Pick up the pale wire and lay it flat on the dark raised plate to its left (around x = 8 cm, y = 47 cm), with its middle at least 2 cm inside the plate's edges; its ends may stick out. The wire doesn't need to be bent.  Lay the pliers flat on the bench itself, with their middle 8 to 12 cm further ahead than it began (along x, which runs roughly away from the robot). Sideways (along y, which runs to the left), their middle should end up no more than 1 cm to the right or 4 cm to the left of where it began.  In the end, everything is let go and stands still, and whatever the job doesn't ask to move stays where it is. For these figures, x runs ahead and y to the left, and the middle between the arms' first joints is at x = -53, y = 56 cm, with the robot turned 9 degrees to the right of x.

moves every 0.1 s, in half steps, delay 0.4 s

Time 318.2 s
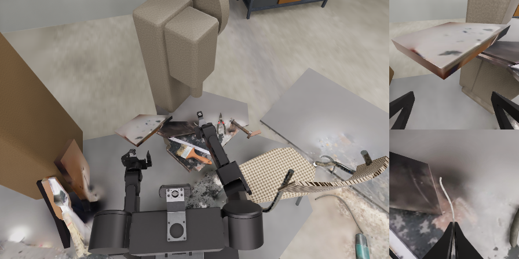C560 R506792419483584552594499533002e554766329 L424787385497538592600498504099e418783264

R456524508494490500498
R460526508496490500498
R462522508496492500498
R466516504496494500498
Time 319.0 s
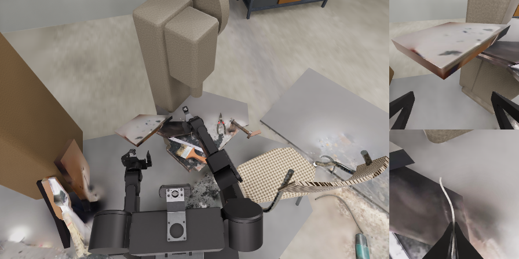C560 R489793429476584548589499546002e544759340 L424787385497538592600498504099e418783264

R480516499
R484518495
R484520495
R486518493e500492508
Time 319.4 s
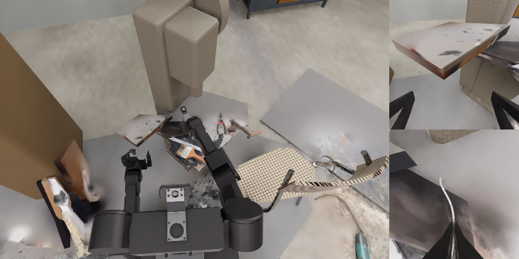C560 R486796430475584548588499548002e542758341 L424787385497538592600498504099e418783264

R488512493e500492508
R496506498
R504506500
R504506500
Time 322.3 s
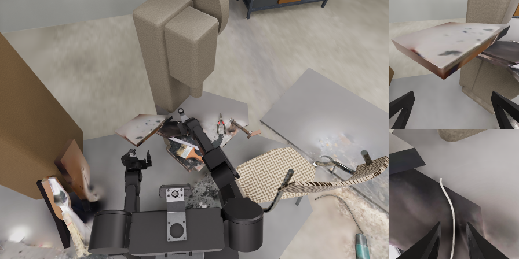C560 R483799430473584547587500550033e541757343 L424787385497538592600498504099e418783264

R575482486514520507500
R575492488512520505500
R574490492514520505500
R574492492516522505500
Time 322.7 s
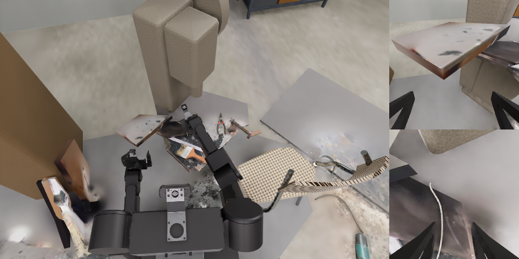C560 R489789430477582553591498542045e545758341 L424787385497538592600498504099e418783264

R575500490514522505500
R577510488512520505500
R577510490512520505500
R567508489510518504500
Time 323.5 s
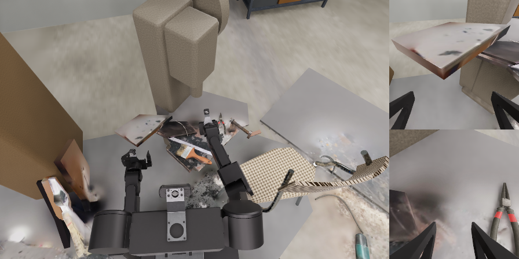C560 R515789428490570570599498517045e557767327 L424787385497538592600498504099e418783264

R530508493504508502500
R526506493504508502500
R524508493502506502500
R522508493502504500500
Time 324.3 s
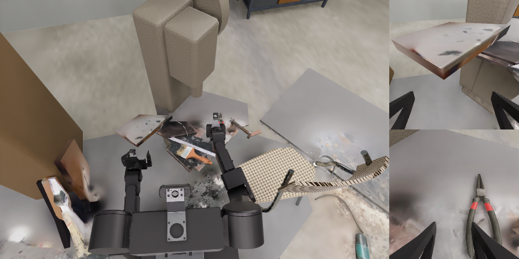C560 R527792427497565576600499504045e559770320 L424787385497538592600498504099e418783264

R518510493
R514510493
R512512493
R514510495
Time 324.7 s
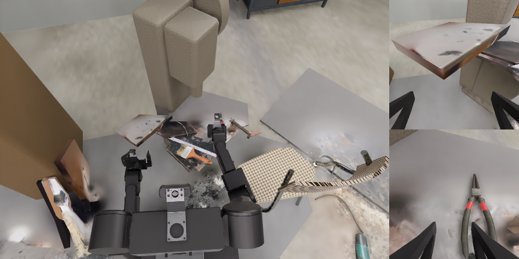C560 R528793427498563577600499503045e560770320 L424787385497538592600498504099e418783264

R512510493
R512510493
R512510493
R512508495
R512508495
R510506494
R508506496
R508506496
R508506496
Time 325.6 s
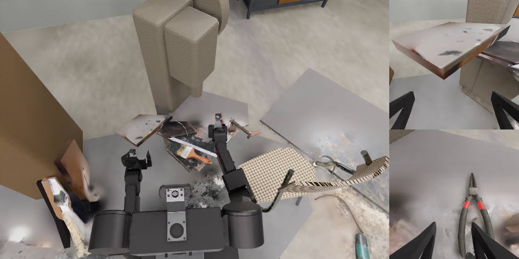C560 R530793427499563577600499502045e560771319 L424787385497538592600498504099e418783264

R508504496
R508504496
R506504496
R506504496
R504504496
R504502498
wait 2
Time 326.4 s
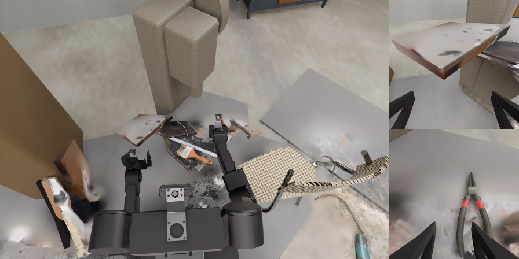C560 R530794427499564577600499501045e561771319 L424787385497538592600498504099e418783264

R500504498
R498510496
R498512496
R496518494
R496518496
R494518496
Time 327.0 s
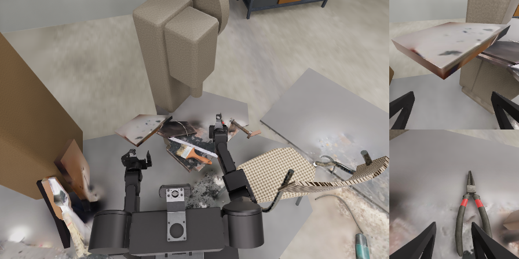C560 R531794426500564577600499501045e561771318 L424787385497538592600498504099e418783264

R492520498
R492520498
R492520498
R490520498
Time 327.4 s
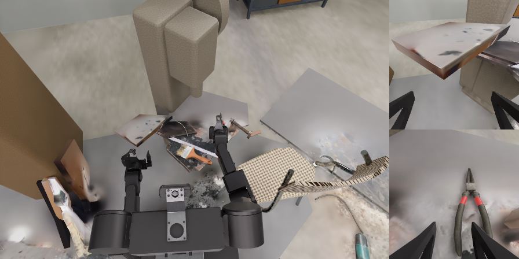C560 R531796426500563577600499501045e561771318 L424787385497538592600498504099e418783264

R490520498
R488520495
R486520495
R484522495
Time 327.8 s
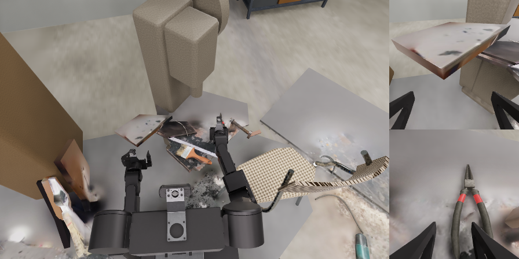C560 R532799426501563578600498500045e561771317 L424787385497538592600498504099e418783264

R484524495
R484530493496498504500
R484536493494498504500
R500500500500500500500
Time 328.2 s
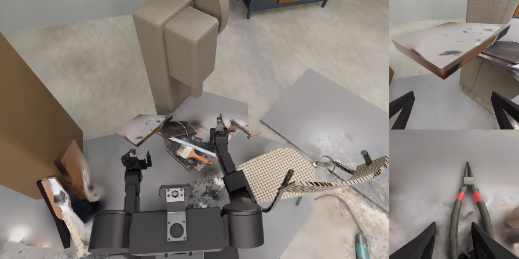C560 R533800426501563578600498501045e561771317 L424787385497538592600498504099e418783264

R500500500
hold
R494502500
R494506500500500502488
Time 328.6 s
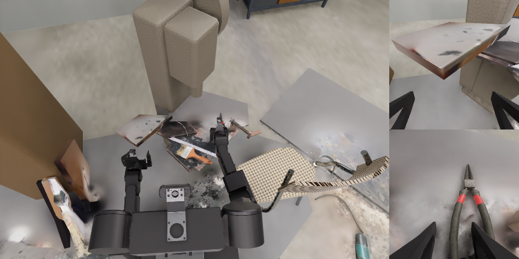C560 R533800427500561580600498501045e561771317 L424787385497538592600498504099e418783264

R494510500500500502488
R496510498500500500460
R498510498498500500467
R498510496498500500481
R496510496498500500488
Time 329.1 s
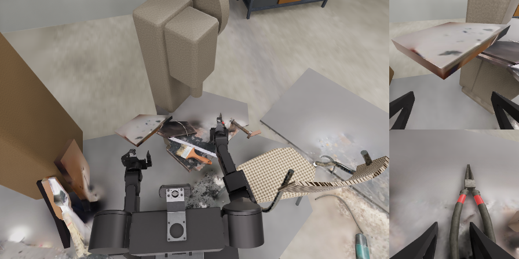C560 R532800427500561580600498502037e561771317 L424787385497538592600498504099e418783264

R496510496498500502488
R496510496498500502488
R496510496
R496508496
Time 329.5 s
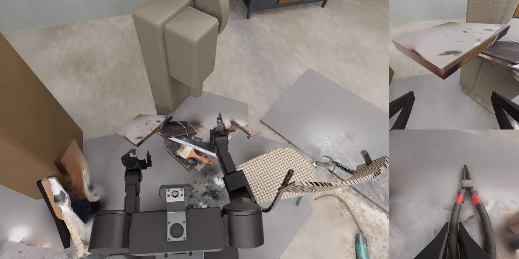C560 R533800427500560580600498502012e561771317 L424787385497538592600498504099e418783264

R496510496
R498508498
R498508496
R498508496
R498510496
R498508496
R498508496
R498508496
R498508496
R498508496
R498508498
R498508496
R498508496
R498508498
R496508498
R498508496
R498508496
R498508498
R498508498
R498508498
R498508498
R498508496
R496494504
R492480510
R482464531
R471452553
R462454572
R456454580506498500490
R467464554506496498490
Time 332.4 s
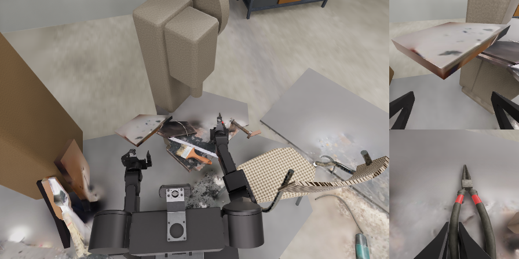C560 R533800427500561579600498502012e561771318 L424787385497538592600498504099e418783264

R470478545504496498490
R474484547
R470486543
R468474542506496498490
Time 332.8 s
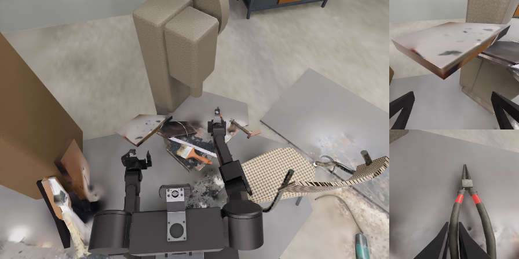C560 R529796438501563578600499499012e556766328 L424787385497538592600498504099e418783264

R472478539508496498490
R476484533
R477482525
R479480523
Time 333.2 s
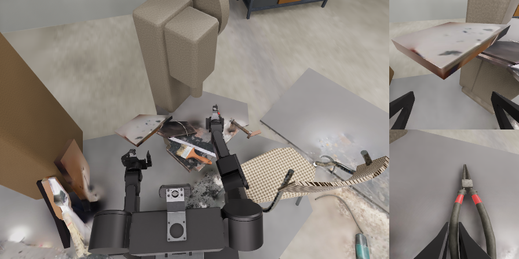C560 R527798444501563577600499499012e552763334 L424787385497538592600498504099e418783264

R477478523506496500490
R477482523
R477484521
R479488515
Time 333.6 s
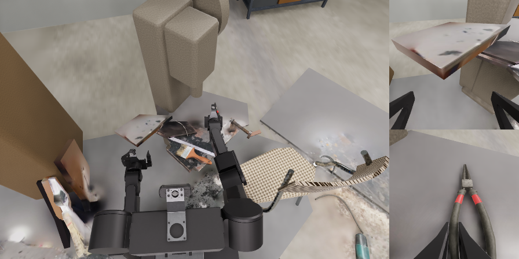C560 R526800447502563578600498499012e550760337 L424787385497538592600498504099e418783264

R481490511
R482490509
R484488509
R484488507
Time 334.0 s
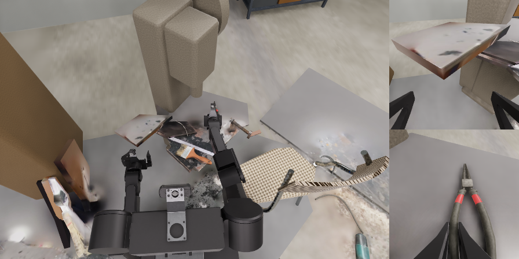C560 R525800450502562578600498499012e548759339 L424787385497538592600498504099e418783264

R484488505
R484488507
R484486507
R484488507
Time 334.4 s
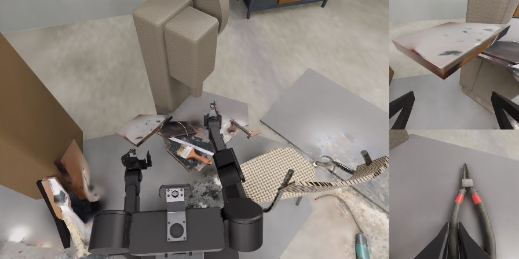C560 R525800450502562579600498499012e548758340 L424787385497538592600498504099e418783264

R484488507
R484486505
R484482505
R484480507502498500519
R484478509504496500519
R482476509504496500517
R484478509
R481476511
R482478509506496500500
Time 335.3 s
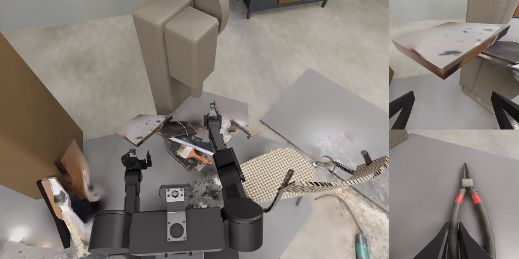C560 R525800450502562578600498499020e548758340 L424787385497538592600498504099e418783264

R482480509504496500500
R482458507
R484436507
R484408501510496500500
R486392493512496499500
R497400484512496497500
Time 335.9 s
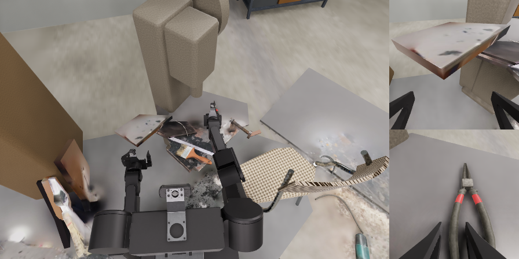C560 R525800450501563577600498500030e548758340 L424787385497538592600498504099e418783264

R501410478512496497500
R501432478510498496500
R497446480510498496500
R496460492508496496500
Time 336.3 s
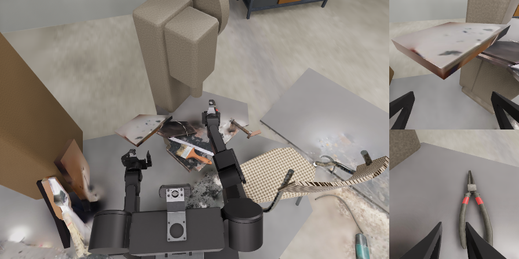C560 R522790447499565576600500500030e549760338 L424787385497538592600498504099e418783264

R500468500508496496500
R504474506506498494500
R502476504506498496500
R500476506506498496500
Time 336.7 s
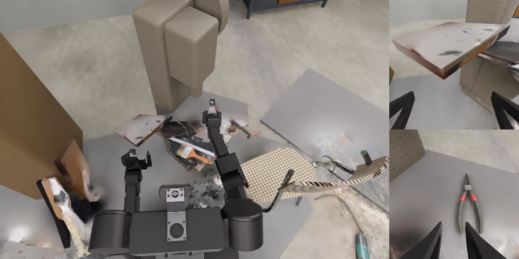C560 R522782442499563577600501500030e552762335 L424787385497538592600498504099e418783264

R500476506506498496500
R500476506506498496500
R502476506506498496500
R500476506506498496500
R502478504506500496500
R502480504506500496500
R500480506
R500482504
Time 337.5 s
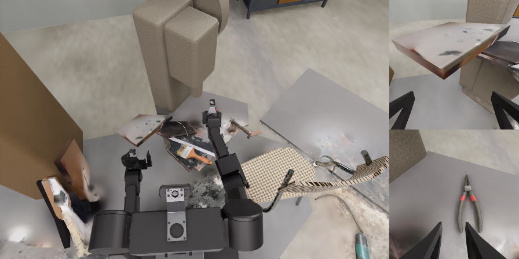C560 R522782442499563578600500501030e552763334 L424787385497538592600498504099e418783264

R500482504
R500482504
R500482504
R500482504
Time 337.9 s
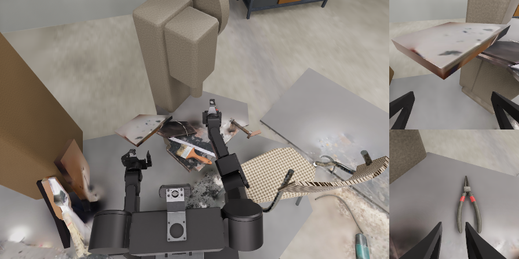C560 R522781442500563578600500501030e553763334 L424787385497538592600498504099e418783264

R500486504
R502492502
hold
R500496502
R502496502
hold
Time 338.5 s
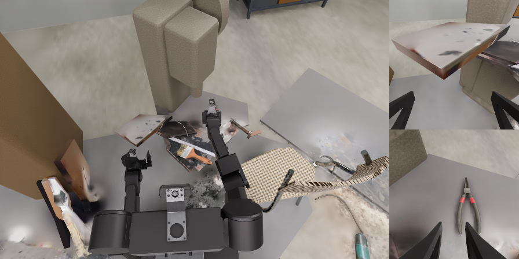C560 R522780442500562579600499501030e553762334 L424787385497538592600498504099e418783264

hold
hold
hold
hold
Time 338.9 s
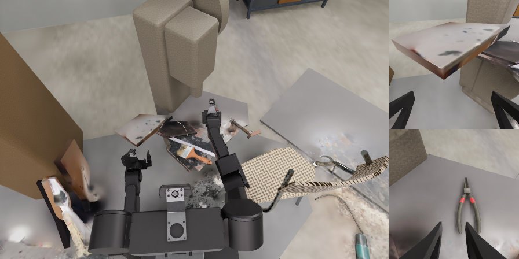C560 R522780442500562579600499501030e553762334 L424787385497538592600498504099e418783264

hold
hold
hold
hold
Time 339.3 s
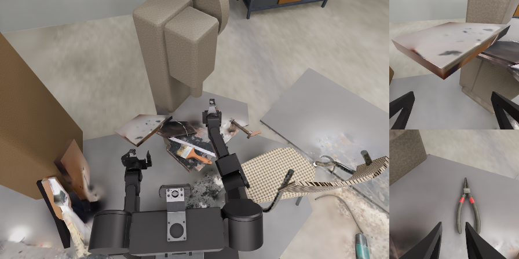C560 R522780442500562579600499501030e553762334 L424787385497538592600498504099e418783264

hold
hold
hold
hold
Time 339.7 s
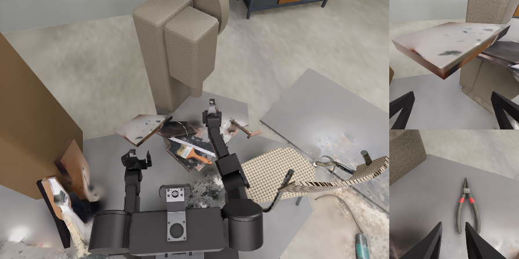C560 R522780442500562579600498501030e553762334 L424787385497538592600498504099e418783264

done
